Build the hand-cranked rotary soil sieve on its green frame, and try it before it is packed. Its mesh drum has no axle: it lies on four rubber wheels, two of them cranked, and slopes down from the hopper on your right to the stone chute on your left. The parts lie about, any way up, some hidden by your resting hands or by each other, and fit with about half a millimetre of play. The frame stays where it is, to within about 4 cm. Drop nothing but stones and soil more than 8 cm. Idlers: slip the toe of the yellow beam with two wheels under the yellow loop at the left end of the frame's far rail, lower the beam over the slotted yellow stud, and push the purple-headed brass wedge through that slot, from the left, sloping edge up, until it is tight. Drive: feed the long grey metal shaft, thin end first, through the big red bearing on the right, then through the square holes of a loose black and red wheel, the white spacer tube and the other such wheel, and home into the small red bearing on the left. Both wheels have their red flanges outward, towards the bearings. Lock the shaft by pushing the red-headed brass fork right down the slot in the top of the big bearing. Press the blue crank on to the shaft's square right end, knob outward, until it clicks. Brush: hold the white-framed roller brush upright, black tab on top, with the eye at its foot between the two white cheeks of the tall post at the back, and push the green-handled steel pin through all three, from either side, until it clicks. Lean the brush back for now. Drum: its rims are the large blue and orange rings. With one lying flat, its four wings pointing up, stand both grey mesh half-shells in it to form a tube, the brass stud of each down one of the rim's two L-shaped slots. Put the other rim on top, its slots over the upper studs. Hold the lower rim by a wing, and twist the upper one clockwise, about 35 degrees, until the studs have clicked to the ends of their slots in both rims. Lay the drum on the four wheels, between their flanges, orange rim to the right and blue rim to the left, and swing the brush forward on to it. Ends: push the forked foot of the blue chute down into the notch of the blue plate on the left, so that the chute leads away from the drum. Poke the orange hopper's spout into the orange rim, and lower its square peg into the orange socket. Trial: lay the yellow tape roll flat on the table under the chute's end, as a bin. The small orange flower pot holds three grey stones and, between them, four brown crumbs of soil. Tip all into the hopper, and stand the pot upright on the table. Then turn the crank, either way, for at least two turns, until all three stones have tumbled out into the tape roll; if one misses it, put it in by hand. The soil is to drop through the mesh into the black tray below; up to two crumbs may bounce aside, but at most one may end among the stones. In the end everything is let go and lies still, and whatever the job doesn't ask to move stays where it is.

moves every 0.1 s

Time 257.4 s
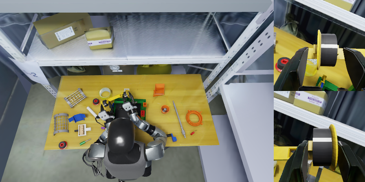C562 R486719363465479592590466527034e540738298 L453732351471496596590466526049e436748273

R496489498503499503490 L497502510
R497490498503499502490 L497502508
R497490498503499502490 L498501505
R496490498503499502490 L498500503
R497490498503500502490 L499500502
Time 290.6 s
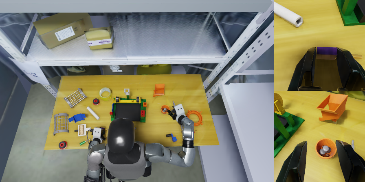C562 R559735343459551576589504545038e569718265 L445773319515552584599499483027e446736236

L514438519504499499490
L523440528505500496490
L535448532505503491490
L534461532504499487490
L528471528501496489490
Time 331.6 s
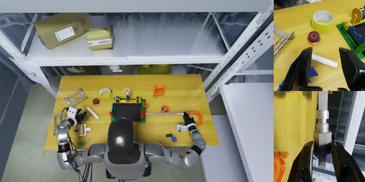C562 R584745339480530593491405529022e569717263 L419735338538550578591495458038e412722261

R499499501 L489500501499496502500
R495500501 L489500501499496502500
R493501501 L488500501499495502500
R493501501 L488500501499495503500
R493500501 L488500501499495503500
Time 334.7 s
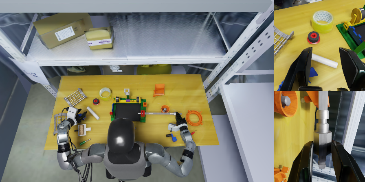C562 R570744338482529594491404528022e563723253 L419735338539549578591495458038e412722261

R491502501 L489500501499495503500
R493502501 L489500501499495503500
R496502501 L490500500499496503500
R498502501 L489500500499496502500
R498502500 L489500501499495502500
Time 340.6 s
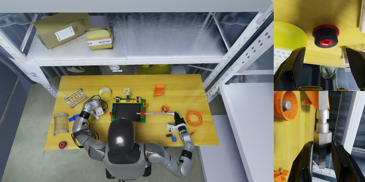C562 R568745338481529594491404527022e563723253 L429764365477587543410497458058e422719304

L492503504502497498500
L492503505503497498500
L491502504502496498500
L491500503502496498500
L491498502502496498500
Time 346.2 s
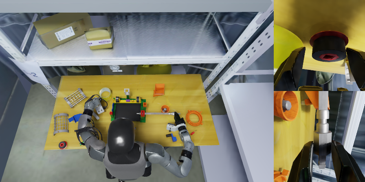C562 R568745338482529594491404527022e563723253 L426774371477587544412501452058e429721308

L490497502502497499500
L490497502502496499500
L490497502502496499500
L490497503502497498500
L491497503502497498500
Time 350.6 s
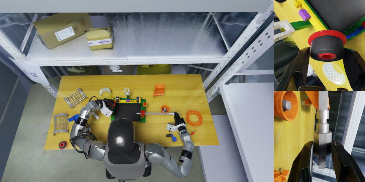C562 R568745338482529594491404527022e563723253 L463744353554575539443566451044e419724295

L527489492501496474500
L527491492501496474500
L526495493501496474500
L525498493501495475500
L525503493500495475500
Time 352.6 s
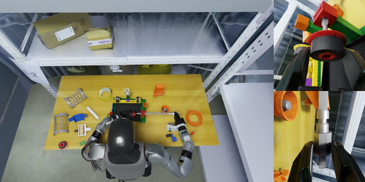C562 R568745338482529594491404527022e563723253 L498753339591516537506586449044e433745282

L494503506499496499500
L493502506499496499500
L493502506499496499500
L493502506499496499500
L493502506499496499500
L493502505499496499500
L493502505499496499500
L493502506499496499500
L493502506499496499500
L493502505499496499500
L493502505499496499500
L491502508498494498500
L489503510498492498500
L489503510498493498500
L490502509499494498500
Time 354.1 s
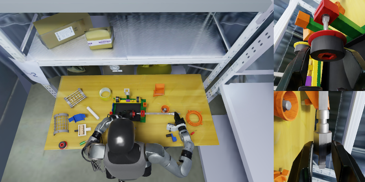C562 R568745338482529594491404527022e563723253 L497753339591515540508586449044e433746282

L492502507499495499500
L492502506499495499500
L492502506499496499500
L492501506499496499500
L492501506499496499500
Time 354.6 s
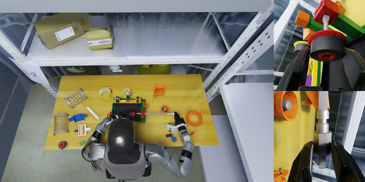C562 R568745338482529594491404527022e563723253 L497754340590515540508586449044e433746282

L492501506499496499500
L492501506499496499500
L492501506499496499500
L492501506499496499500
L492501506499496499500
L492501506499496498500
L494501505500496498500
L496502503
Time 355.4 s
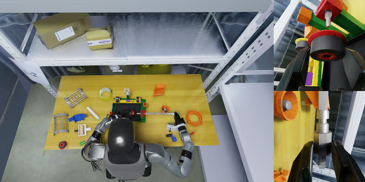C562 R568745338482529594491404527022e563723253 L496753341590514542510585449044e433745282

L497502502
L497502502
L497502501
L497501501
L497501502
L498501501
L498501501
L498501501
L498501501
L498501501
L498501501
L498501501
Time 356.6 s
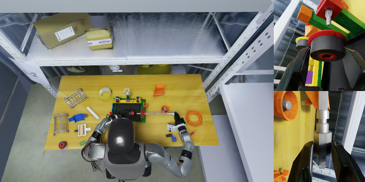C562 R568745338482529594491404527022e563723253 L495754341589514543511585449044e433745281

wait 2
L501500499500501501500
L504500497500502501500
L505499496500503501500
L504499497
L503499498
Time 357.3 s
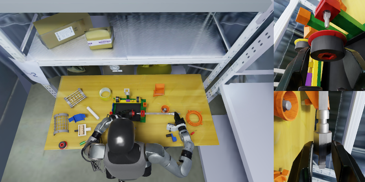C562 R568745338482529594491404527022e563723253 L496754340590515542509585449044e433745282

L502499499
L502499499
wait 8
R497500500 L504499500
R494500500 L508499500
R494499500 L510499499
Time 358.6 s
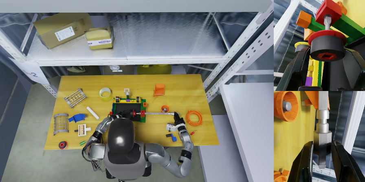C562 R568745338482529594491404528022e562724252 L499753340590514541510585449044e434746282

R496499501 L510500499
R498499501 L511500499
L511500499
L507500499
L506500499
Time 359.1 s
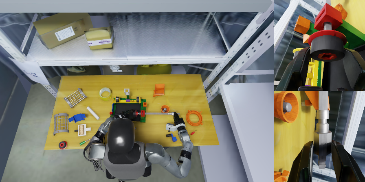C562 R567745338482529594490404528022e562724252 L503753340590515541509585449044e437747282

L507500499
L508500499
L508500499
L507500500
L508500499
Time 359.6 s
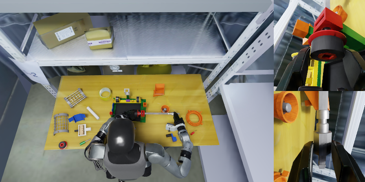C562 R567745338482529594490404528022e562724252 L506752340590515541509585449044e438748283

L505500499
L503500500
hold
hold
hold
hold
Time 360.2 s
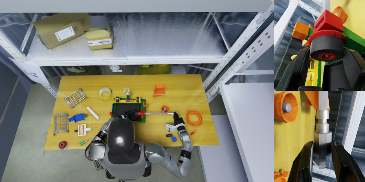C562 R567745338482529594490404528022e562724252 L507752340590515541509585449044e439748283

R496500500
R493501500 L500500499
R492501500
R492501500
R492501500
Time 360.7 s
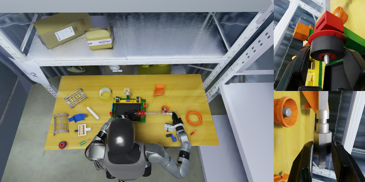C562 R564745338482529594491404527022e561725251 L507752340590515541509586449044e439748283

R492501500
R493501500
R495501500 L501500499500501500514
R496500501 L501500499500501500511
L501500500500501500505
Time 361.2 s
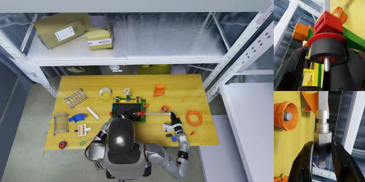C562 R563745338482529594491404528022e560726251 L507752339590515541509586449055e439748283

hold
hold
hold
hold
hold
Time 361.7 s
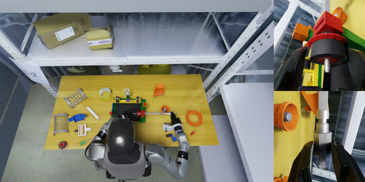C562 R562745338482529594491404528022e560726251 L507752340590515540508586449055e439748283

hold
hold
L486498494
L472496488
L477494491
L478487493498494496500
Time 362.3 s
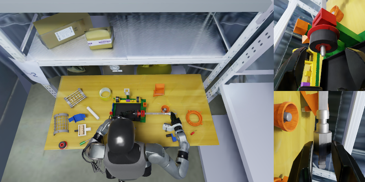C562 R562745339482529594491404528022e560726251 L500752336590515540509585448055e434746278

L473485494495488493500
L465483493493483492493
L465480496494481491493
L465479496494480491500
L465480496493480491500
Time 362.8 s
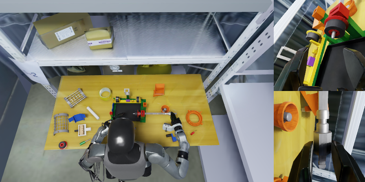C562 R562745339482529594491404528022e560726251 L486746332579510561533576444049e431744262

L465481497493480491500
L466482497493480491500
L466485496493480492500
L467487496492480492500
L467488496493480490500
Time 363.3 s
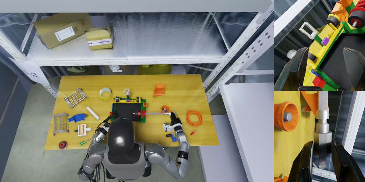C562 R562745339482529594491404528022e560726251 L472739329559508581560562450049e434740247

L467489497494480489500
L466493497493481489500
L466495497492482490500
L467497498490482491500
L469498499489482491500
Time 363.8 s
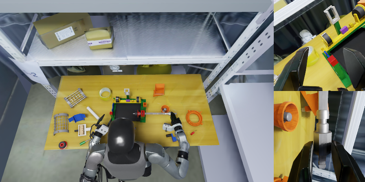C562 R562745339482529594491404528022e560726251 L457736328535510593582545465049e436734240

L472501499488482490500
L475504499488483490500
L479504501488482488500e427436534
L478505503490479485500e463463529
L473506505493475485500
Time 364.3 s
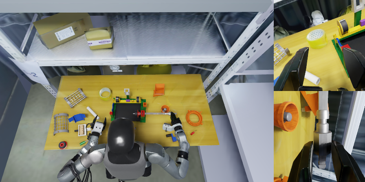C562 R562745339482529594491404528022e560726251 L448738329515520597593529479049e416717247

L478510504495478488500
L483513504494480491500
L485516503492480492500
L487517503489481494500
L490517502487481495500
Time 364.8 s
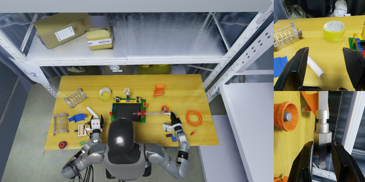C562 R562745339482529594491404528022e560726251 L439742332487526596599512510049e416725252

L490519502485482495500
L489520500484482495500
L487523501484482495500
L486524503484482495500
L486526505485481494500
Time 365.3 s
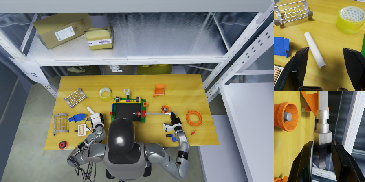C562 R562745339482529594491404528022e560726251 L436749336466548581593503537049e418734267

L485527506486481493500
L485528507488480493500
L484527508489480493500
L485525508490481494500
L486522506491483495500
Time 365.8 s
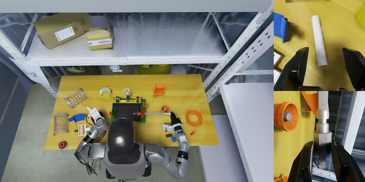C562 R562745339482529594491404528022e560726251 L432760340455565561579498561049e424740276

L488518505493486497500e515510510
L490511503496491499500e510507505
L490508502497493500500
L489505503498494501500
L491506504498494501500
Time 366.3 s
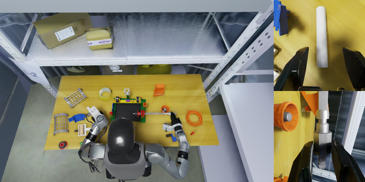C562 R562745339482529594491404528022e560726251 L430766342452571551572498569049e428743280

L492504502499495501500
L493504501500497501500
L493504501501498502500
L493505501
L493506501
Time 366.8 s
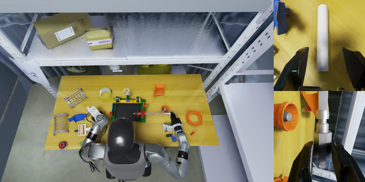C562 R562745339482529594491404528022e560726251 L429768343451572550570498571049e429743280

L494504500
L495502500e504503498
L495500499e504503498
L494499499
L493498499500499503500
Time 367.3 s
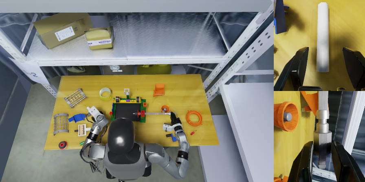C562 R562745339482529594491404528022e560726251 L429769343451572549570498571049e430744280

L495498500
L495498500
L495498500
L495498500
L495498500
L495498500
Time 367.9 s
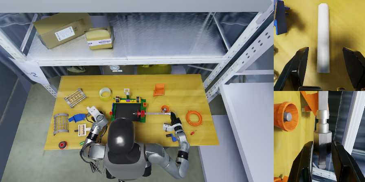C562 R562745339482529594491404528022e560726251 L428769343451572549570499571048e430744280

L496499500
L498500500
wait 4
L495506504
L492511507
L490513509
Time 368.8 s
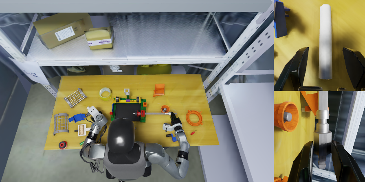C562 R562745339482529594491404528022e560726251 L426771344450571549570500572048e430744280

L493508506
L494506505
L495505505
L494505506
L495505506
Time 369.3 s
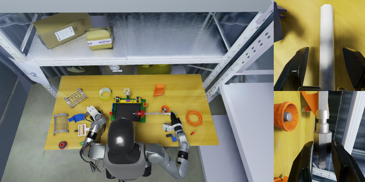C562 R562745339482529594491404528022e560726251 L424775346450571549570500572048e430744280

L495505505e505503501
L495505505e505503501
L495504504
L496502503
L499500502
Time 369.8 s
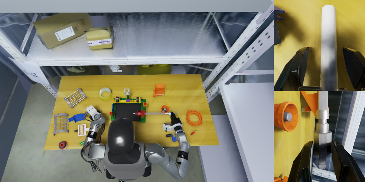C562 R562745339482529594491404528022e560726251 L422777347449571549570500572048e431745281

L500499502
L500499502
hold
hold
L501498501
L501498501
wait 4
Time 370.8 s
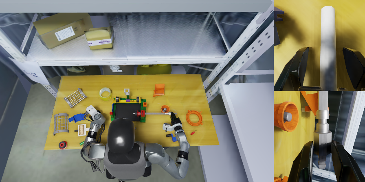C562 R562745339482529594491404528022e560726251 L422777347450571549570500572048e431745281

hold
hold
L500500500500500500460
L500500500500500500460
L500500500500500501468
